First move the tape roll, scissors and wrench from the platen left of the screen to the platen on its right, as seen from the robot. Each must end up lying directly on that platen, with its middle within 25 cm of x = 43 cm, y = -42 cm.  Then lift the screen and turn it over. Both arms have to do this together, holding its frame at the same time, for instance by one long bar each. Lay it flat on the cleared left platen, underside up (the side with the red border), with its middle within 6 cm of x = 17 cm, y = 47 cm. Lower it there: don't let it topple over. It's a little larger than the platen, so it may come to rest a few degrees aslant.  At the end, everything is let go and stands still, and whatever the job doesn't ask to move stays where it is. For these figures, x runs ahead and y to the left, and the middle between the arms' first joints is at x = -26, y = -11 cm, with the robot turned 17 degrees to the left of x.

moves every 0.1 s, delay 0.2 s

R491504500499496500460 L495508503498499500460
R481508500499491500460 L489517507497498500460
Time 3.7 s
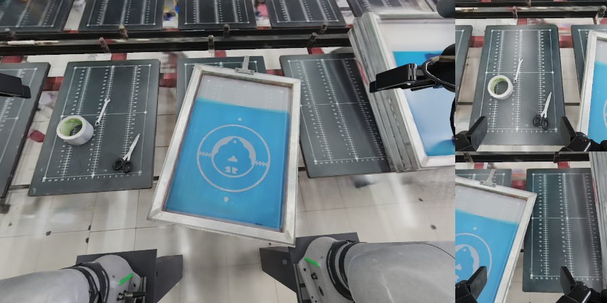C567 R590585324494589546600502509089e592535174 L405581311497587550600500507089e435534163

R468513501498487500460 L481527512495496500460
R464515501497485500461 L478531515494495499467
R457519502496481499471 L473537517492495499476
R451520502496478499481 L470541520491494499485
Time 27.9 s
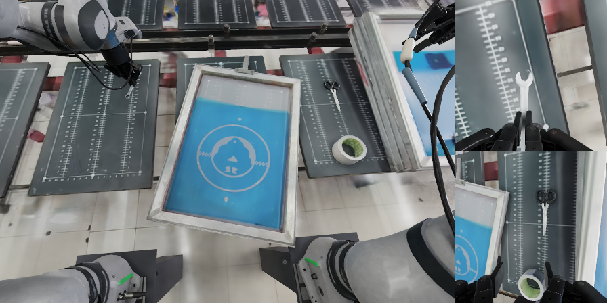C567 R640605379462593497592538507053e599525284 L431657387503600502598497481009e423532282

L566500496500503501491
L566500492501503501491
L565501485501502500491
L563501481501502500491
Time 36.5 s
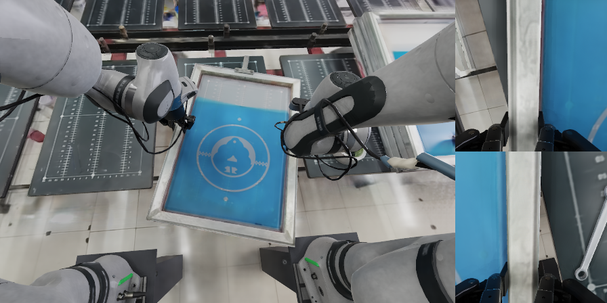C567 R569675329500600500599501484036e577513266 L463676346500600500599500484036e437523271

R499490500 L501489500
R499485500 L501484500
R499483500 L501483500
R500490500 L502490500
R500496500 L502496500
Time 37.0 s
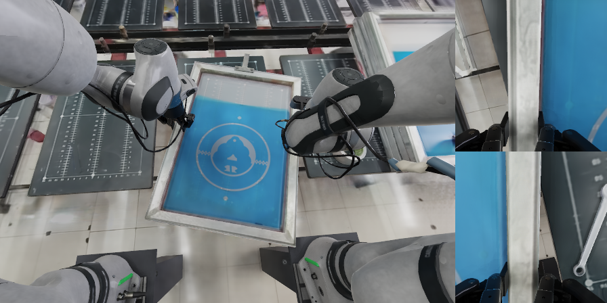C567 R569671329499600500599501484036e578512264 L463671346500600500599500484036e437522270

L502499501
R500498502 L502498501
R500498502 L502498501
R499498501 L502498501
L501498500
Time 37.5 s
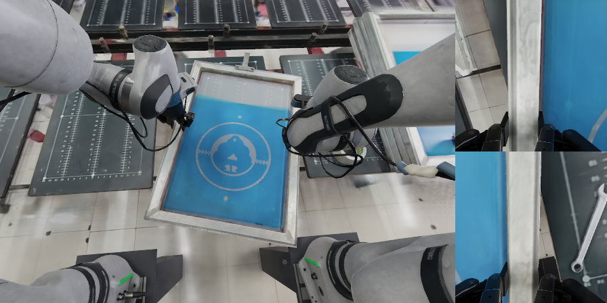C567 R569670329499600500599501484036e578511262 L463671346500600500599500484036e436522269

hold
hold
hold
hold
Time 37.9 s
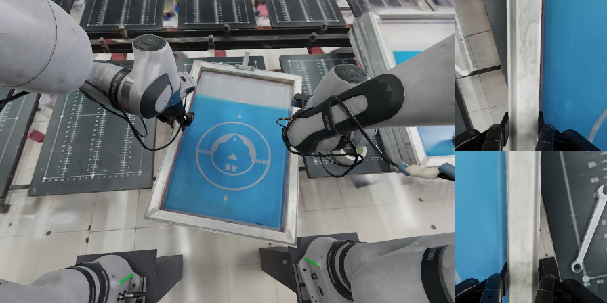C567 R569670329500600500599501484036e579511261 L463671346500600500599500484036e436521268

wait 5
R500492500 L502491500
R500484500 L502483500
R499472500 L501471500
R499467499 L501466499
R496474515500495500490 L495474497500495500490
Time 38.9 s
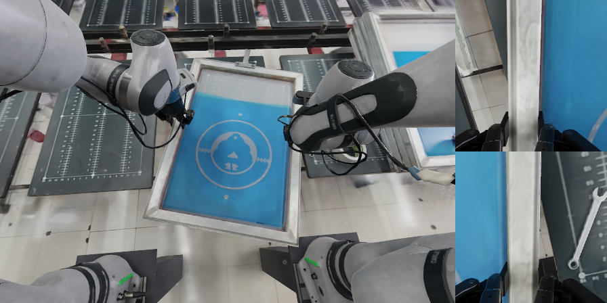C567 R569664329499600501599501484036e580510257 L463664347500600500599500484036e435519265

R493485531500490500490 L490485494500490500490
R487501548499486500490 L486501493500486500490
R484508552499485500490 L485507493500485500490
R488523537499489500490 L491522495501489500490
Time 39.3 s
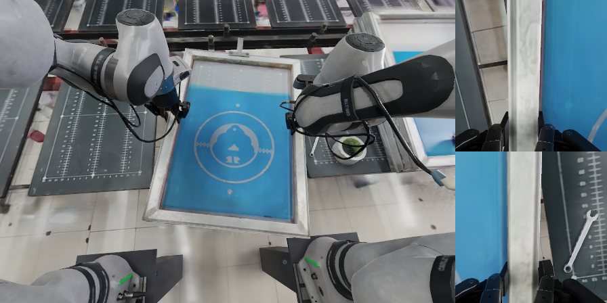C567 R566657343500600501600500500036e580511258 L459657344500600499600500499036e434516260

R493536519499495501490 L496535498501495500490
R498538505 L500538501
R498529505 L501530503
R497514504 L500515504
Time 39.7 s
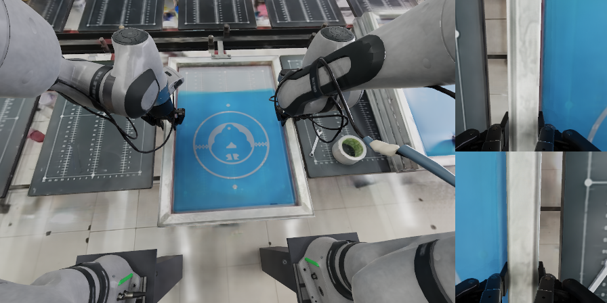C567 R564669350500600500600500508036e575515271 L457669342501600499600499507036e434518263

R497510502 L500511502
R498508501 L500510501
R498507502 L501509501
R498503502 L500504502
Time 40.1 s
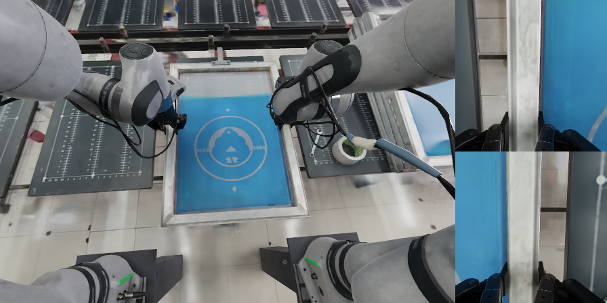C567 R564675350500600500600500508036e574519277 L457674342501600500600499507036e435521268

R498500502 L500502502
R498500501500500501518 L500501502500500500517
R498500501500500501518 L500501501500500500517
R498500501500500501518 L500501501500500500517
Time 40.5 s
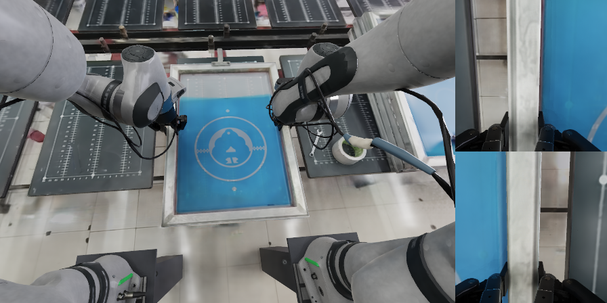C567 R564675351500600500600500508039e573519278 L457675343501600500600499507039e435522269

R501501499500500500511 L497502499500500501511
R504502499499500503500 L496503499500500498500
R502501500499500506500 L498502499501500494500
R501501501499500511500 L499502500501500489500
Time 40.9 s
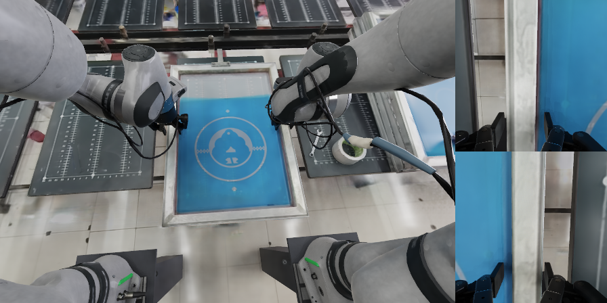C567 R563675351498600500600502508054e575519278 L457675343501600500600499507053e434522269

R499502500499500513500 L499503499501500487500
R498503500499500517500 L500502500501500484500
R498503501499500518500 L502503500501500481500
R498504502499500519500 L502504500502500480500
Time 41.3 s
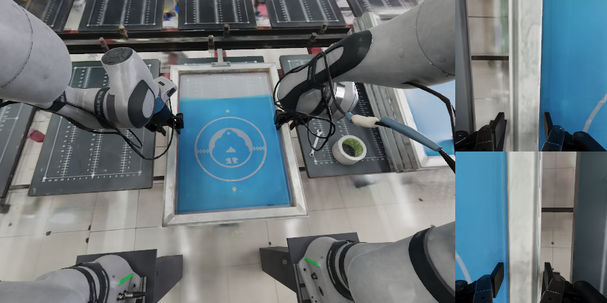C567 R563675350477597498597523508054e582520280 L457675343523597502597477507053e424523271

R497504501499500519500 L502504500502500481500
R495505501499500517500 L505504501502500483500
R495504502500500515500 L506504502501500485500
R495504501500500511500 L504503502501500489500
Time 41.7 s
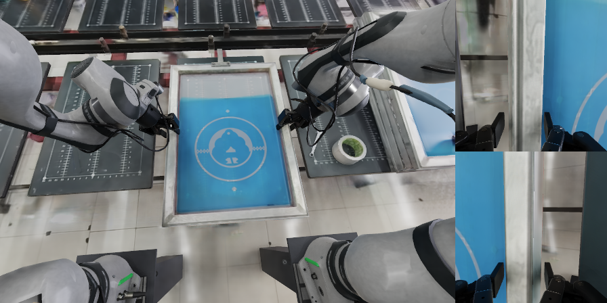C567 R562677350453588497588547507054e591523283 L458677343547588503588453507053e411526274

R496503501500500508500 L504503500501500491500
R498503500499500505500 L504501500501500494500
R497502501500500505500 L502502500501500495500
R499502501500500503460 L500501501500500498460
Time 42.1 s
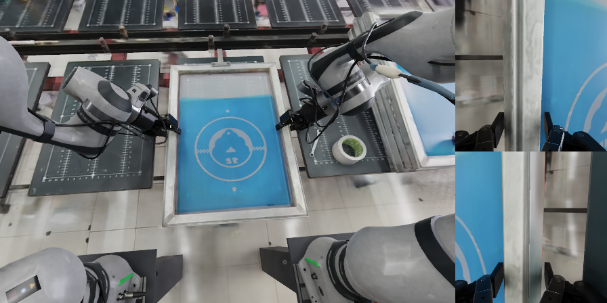C567 R561677350443582496582557507054e596526286 L460678343557582504582443506053e403529276

R500502501500500501460 L501501501500500499460
R499501500500500500460 L501501501500500500460
R498501500500500500460 L501500500500500500460
R498501500500500500460 L501500500500500500460
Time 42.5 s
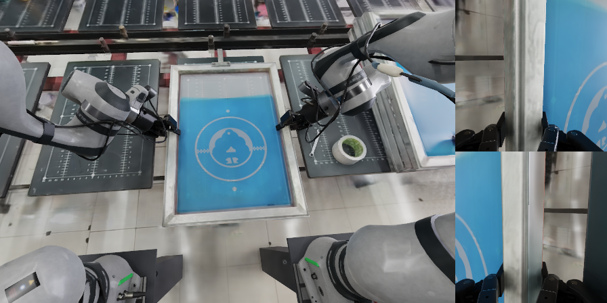C567 R561678351442581496581558507043e597527287 L460678343558582504581442506043e402530276

R498501500500500500460 L501500500500500500460
R499495500 L501495500
R499490500 L501490500
R499485500 L501485500
R499484499 L501483499
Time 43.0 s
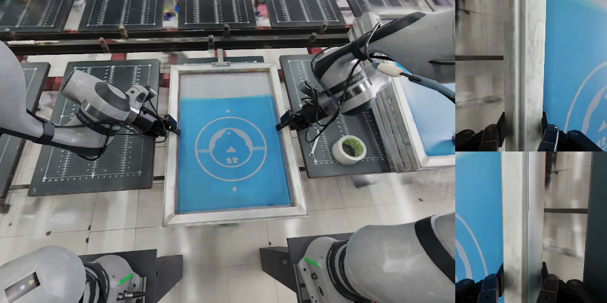C567 R561677351442581497581558507043e597526286 L460677343558582504581442506043e402529276

R499490499 L501490499
R500497499 L501497499
hold
hold
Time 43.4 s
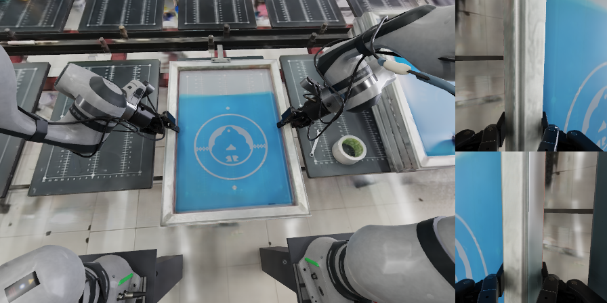C567 R561673351442581496581558507043e596524283 L459673343557582504581442506043e404527273

L501498501
R499498501 L501498501
L501498501
hold
hold
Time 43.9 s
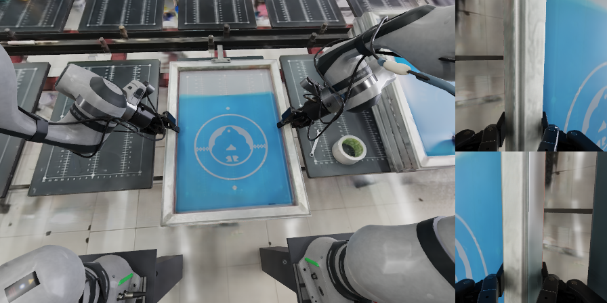C567 R561673351442581497581558507043e596524283 L460673343558582504581442506043e403527273

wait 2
R499494499499500504490 L501494500500500496490
R499489499499500508490 L501489500501500492490
R499480499499500514490 L501481500501501486490
R499476501499500517490 L501477500502501483490
R500470502499500520490 L500472501502500480490
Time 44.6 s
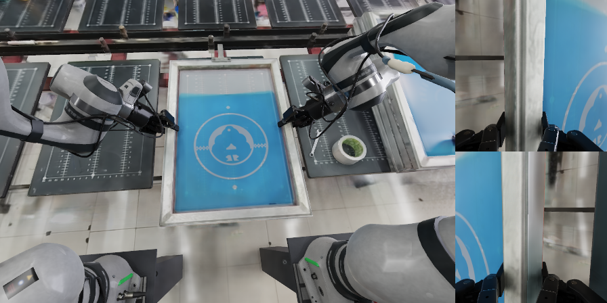C567 R561669350435576495576565506043e598524283 L460669343565576505576435506043e399527271

R501467502499500523490 L499469501502499477490
R501464504499500527490 L497465502502500473490
R501464505499500529490 L495463505503500471490
R496459511496501530460 L489459511500499470460
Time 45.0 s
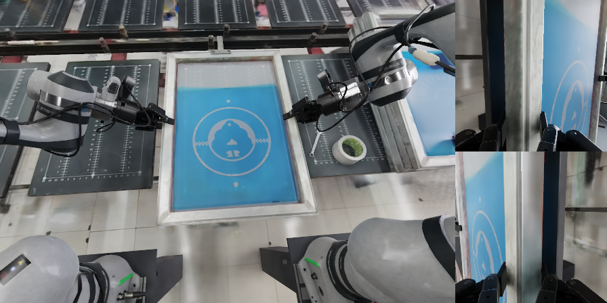C567 R561655350415552494552585504040e606526283 L459655343585552506552414504040e388529266

R493455515492501529462 L484455514496499471462
R489450519488502527464 L481452517492499473465
R487450521487503525467 L480452517490498474468
R485446522484503513470 L480448519486498484470
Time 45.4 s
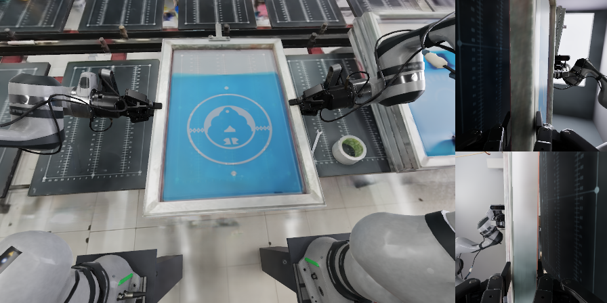C567 R556634356401507492508599489030e615533286 L452633349599508507507401513029e376537264

R482441523481502503472 L479443520482499494472
R483431522480501497472 L479434519479500500472
R485431516479501498472 L482433513479500499472
R487438507477501499490 L484439505477500498490
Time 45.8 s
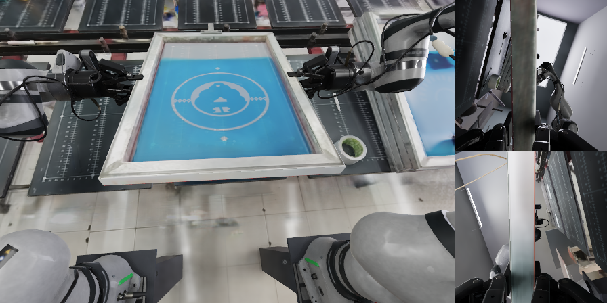C567 R548608364400501492504592461028e611529283 L444607357600500508497408540028e377533260

R487437504475502500490 L484439502475500497490
R486433502474502499490 L483434499474500497490
R486433502473502499490 L483435498473499497490
R486442502472502499490 L483444499472499497490
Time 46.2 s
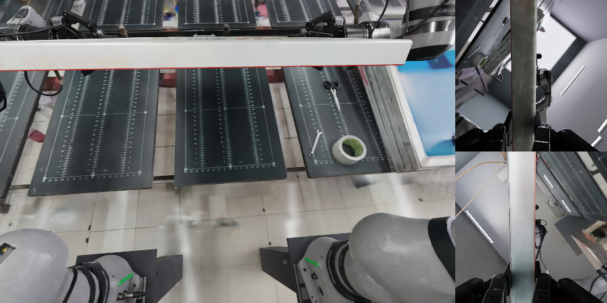C567 R542581365400501492506570428028e601518272 L438580358600500507495431572028e388522253

R486450503472501499490 L483450499472499497490
R486459503473501499490 L483460500472500497490
R486464503473501499490 L482465500473499497490
R486476502472502499490 L482476500472500497490
